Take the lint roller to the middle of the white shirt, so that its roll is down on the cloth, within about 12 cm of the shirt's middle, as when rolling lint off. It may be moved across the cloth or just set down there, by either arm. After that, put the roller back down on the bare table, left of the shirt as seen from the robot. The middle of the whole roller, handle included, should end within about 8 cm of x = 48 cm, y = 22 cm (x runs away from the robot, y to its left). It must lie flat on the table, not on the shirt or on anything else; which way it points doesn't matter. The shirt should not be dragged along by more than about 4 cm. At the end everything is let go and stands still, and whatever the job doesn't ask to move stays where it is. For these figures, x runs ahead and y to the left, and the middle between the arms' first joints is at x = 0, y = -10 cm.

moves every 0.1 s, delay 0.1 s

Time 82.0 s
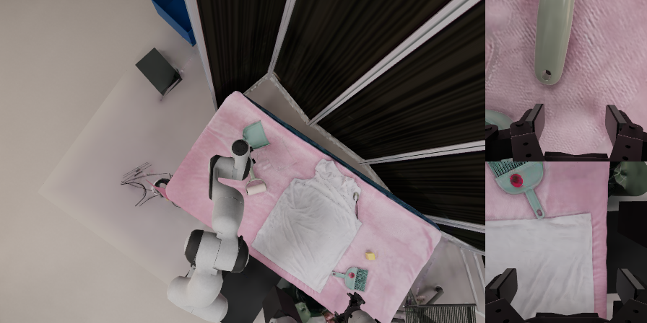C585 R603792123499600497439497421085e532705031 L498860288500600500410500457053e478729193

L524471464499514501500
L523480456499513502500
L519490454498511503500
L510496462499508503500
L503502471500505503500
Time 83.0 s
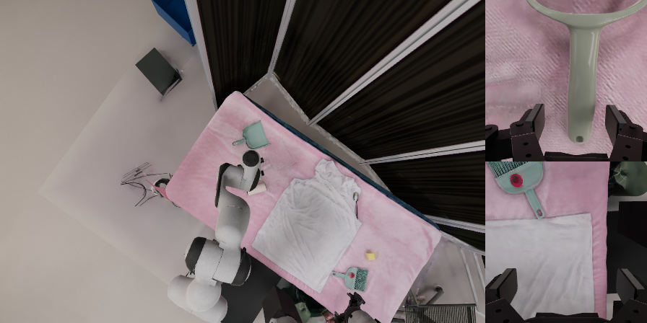C585 R603792123499600497439497421085e532705031 L510858275502600499404502472053e479723187

L497505490
L497506492
L497508493
L497507493
L497505494
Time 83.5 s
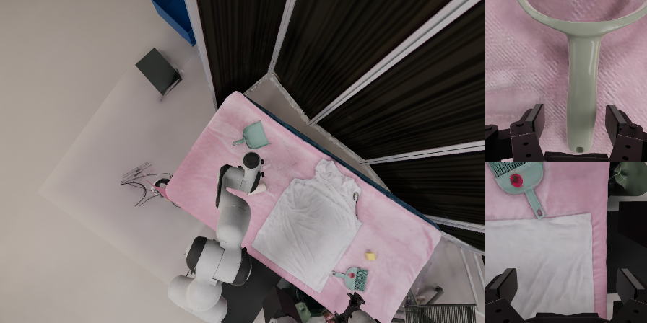C585 R603792123499600497439497421085e532705031 L511860273502600499404502473053e480723188

L497503494
L497501494
L497500494
L497500494
L497499495
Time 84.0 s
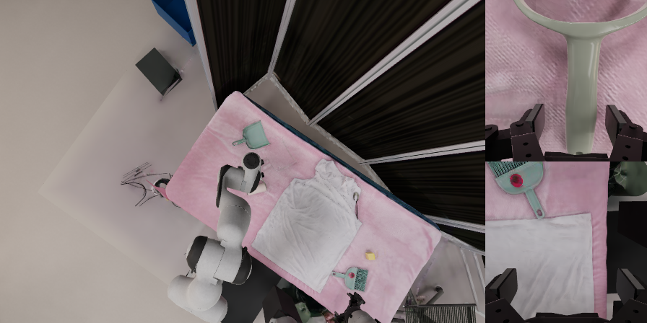C585 R603792123499600497439497421085e532705031 L511861273501600500404501473053e480724188

L497498496
L497497497
L497496499
L497496499
L498496499
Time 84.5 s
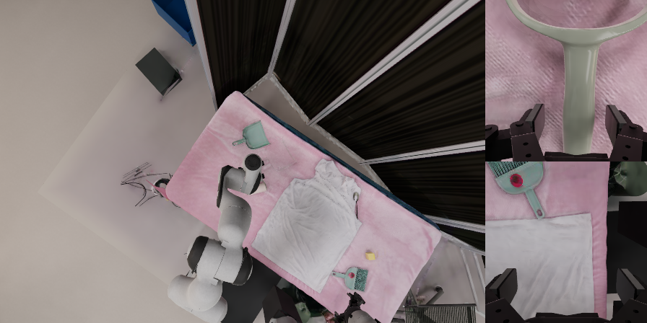C585 R603792123499600497439497421085e532705031 L510862272500600500404500473053e480724188

L499497499
hold
hold
hold
hold
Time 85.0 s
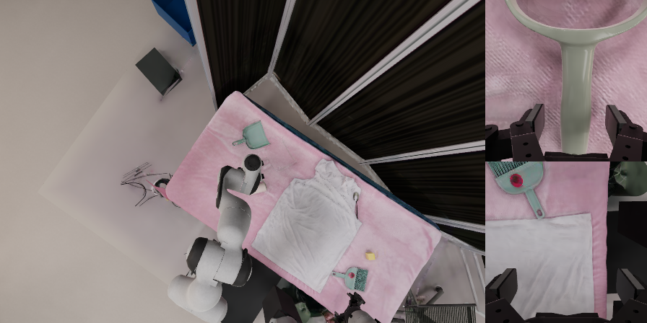C585 R603792123499600497439497421085e532705031 L510860272500600500404500473053e480723187

L500501500500500500460
L500501500500500500460
L500501501500500500460
L500500501500500500460
L501500501500500500468
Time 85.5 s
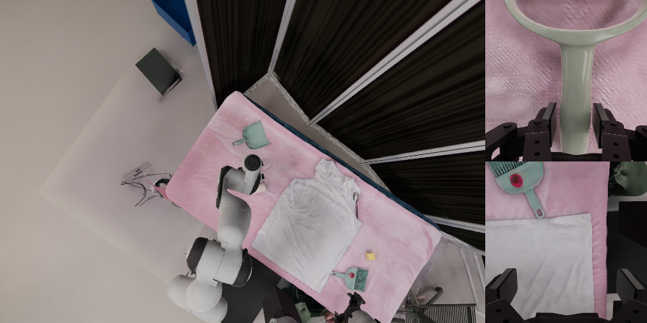C585 R603792123499600497439497421085e532705031 L510860272500600500404500473025e480723187

L501501501500500500475
L501500501500500500475
L501499501500500500475
L504488499
L507478497
L521465489
L533456479
L539460472
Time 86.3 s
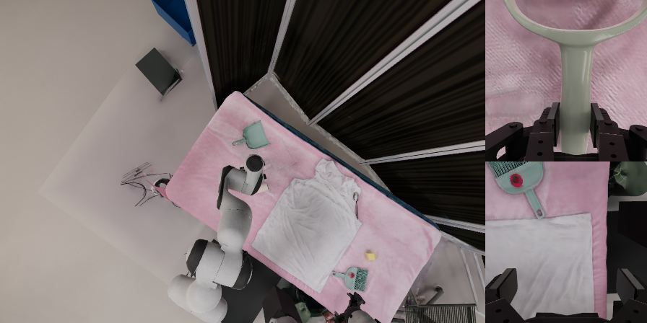C585 R603792123499600497439497421085e532705031 L515854271500600502404500473025e481720184

L541467469
L538475469
L525484476
L524489477
L527490476
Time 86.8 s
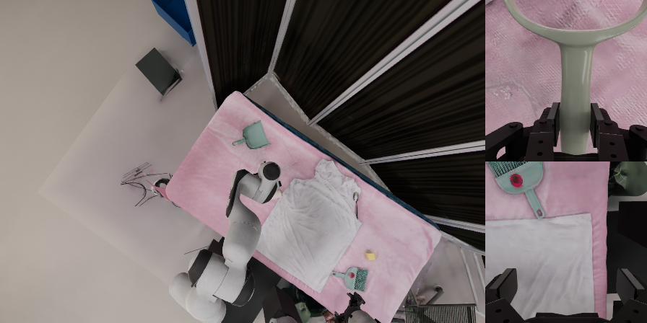C585 R603792123499600497439497421085e532705031 L529846263500600502404501473025e483716177

L533490474
L528491477
L531492477
L532493477499500501490
L536493476
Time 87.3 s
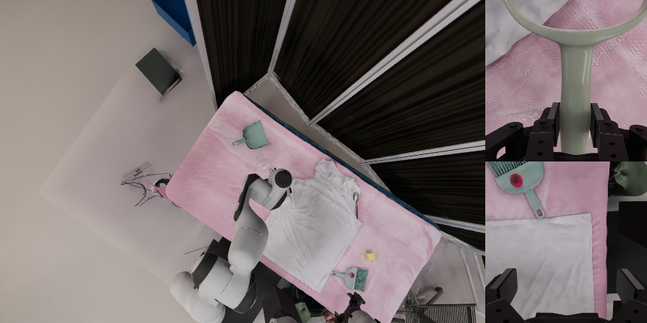C585 R603792123499600497439497421085e532705031 L542844254500600502404501473025e486715173

L530493480
L532495480
L534496481
L538497480
L532498484
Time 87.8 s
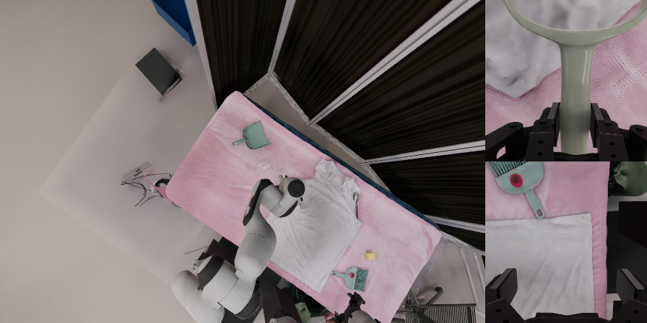C585 R603792123499600497439497421085e532705031 L553843246500600503404501473025e489715170

L534503484
L536507485
L541510483499500501490
L535509487
L536512486
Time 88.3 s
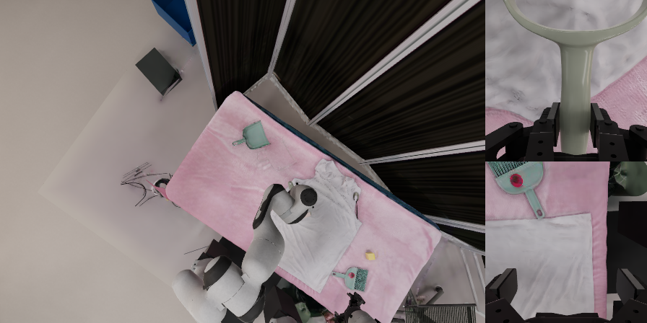C585 R603792123499600497439497421085e532705031 L567844237500600503404501473025e493717168

L538514486
L541516485
L534514489
L534519489
L532521491
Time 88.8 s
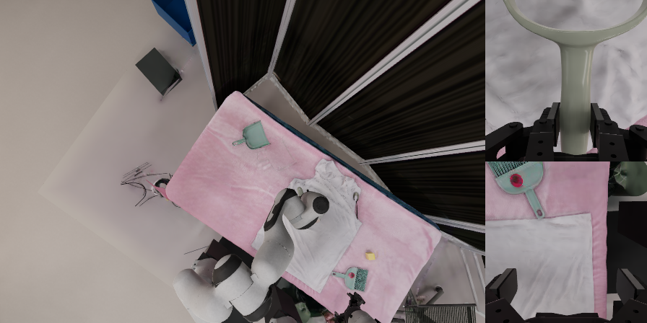C585 R603792123499600497439497421085e532705031 L578848230500600504404501473025e500721168

L531522492
L525519494
L521519497
L517518499
L515517501
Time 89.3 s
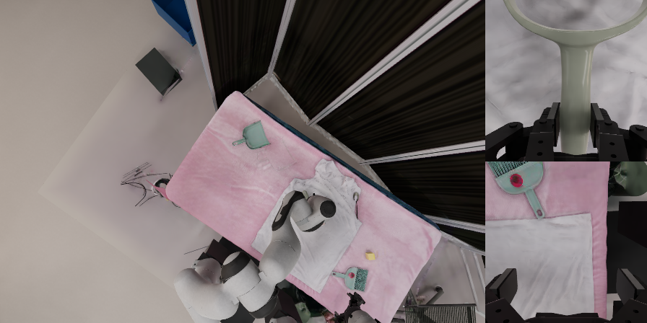C585 R603792123499600497439497421085e532705031 L585854227499600503404500473025e504726168

L514516501
L514514501
L512511502
L511511502
L510511503
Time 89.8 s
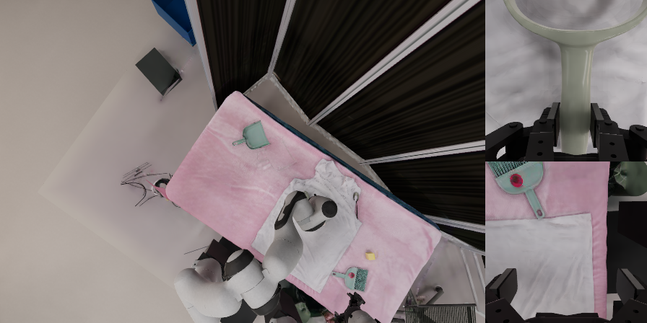C585 R603792123499600497439497421085e532705031 L587858226498600503404499473025e507729169

L510512503
L510512503
L510511503
L510511503
L510510503
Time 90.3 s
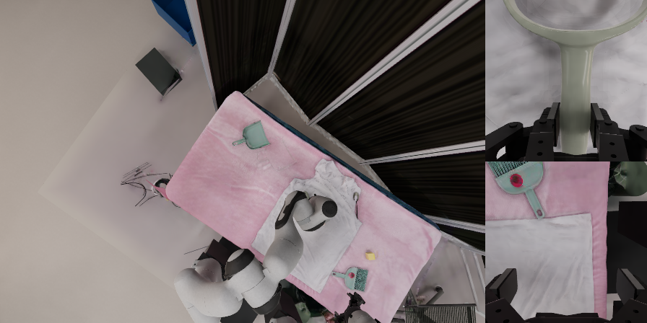C585 R603792123499600497439497421085e532705031 L587859226498600503404499473025e507729169

L510510503
L509510503
L508510502
L507510502
L507509502
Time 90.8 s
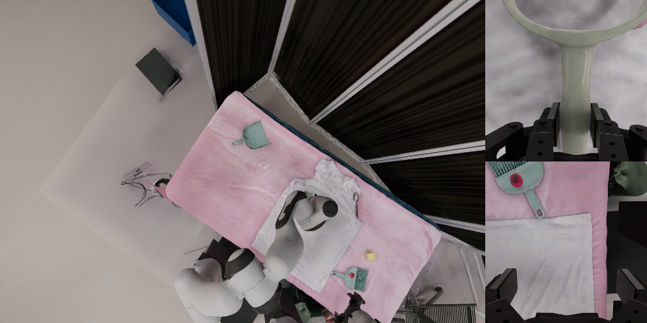C585 R603792123499600497439497421085e532705031 L588859226498600503404499473025e508730169

L507508502
L507506502
L503496503
L499485504
L482472509
L464460514
L451460515
L442463513
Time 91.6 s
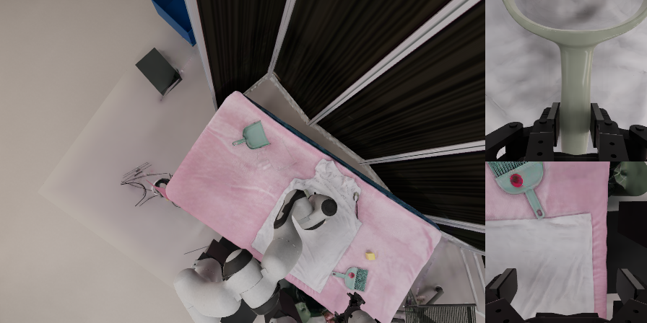C585 R603792123499600497439497421085e532705031 L585854229500600504404501472025e505727169

L440470509
L452478502498502501490
L454483501499503501490
L454485502499503500490
L450486505
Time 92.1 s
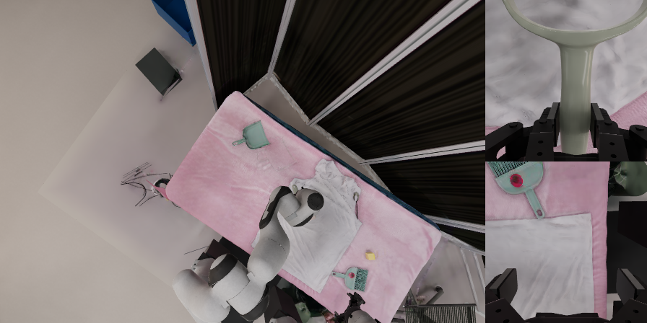C585 R603792123499600497439497421085e532705031 L569847235499600503404500471025e495718169

L458487505
L456488506
L455489506
L451490507
L459491505
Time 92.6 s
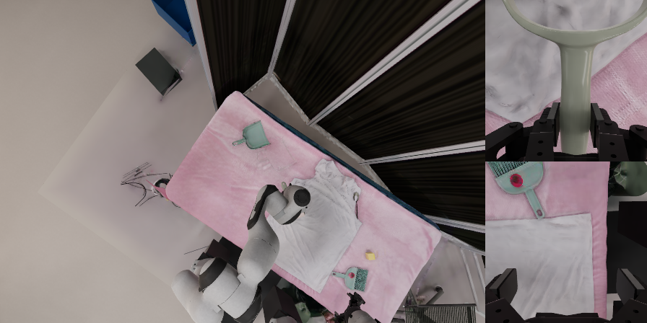C585 R603792123499600497439497421085e532705031 L554845239498600503404499471025e489714168

L458492505
L457493506
L453495507
L461495505
L459496505
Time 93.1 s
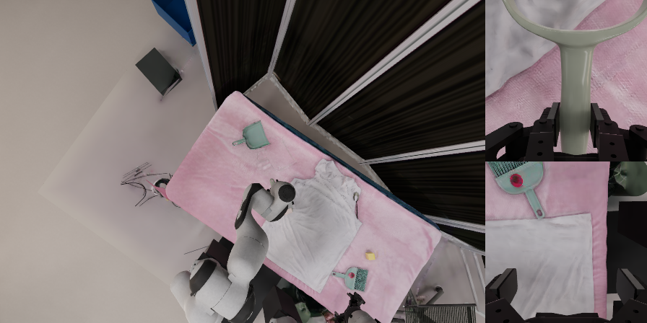C585 R603792123499600497439497421085e532705031 L539845244497600503404499472025e483711168

L459498505
L455500507
L463499505
L462501505
L461503505
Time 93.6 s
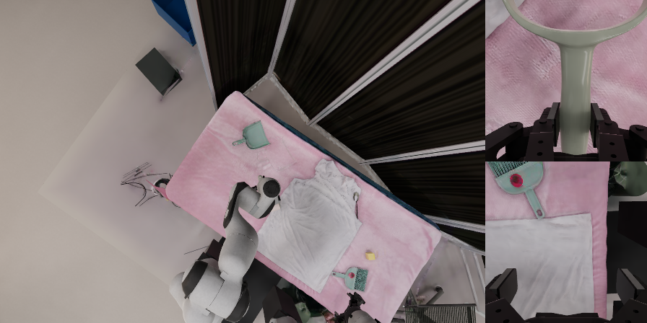C585 R603792123499600497439497421085e532705031 L524846248497600503404498472025e478710169

L458506507
L466504505
L467509505
L470512504
L472515504
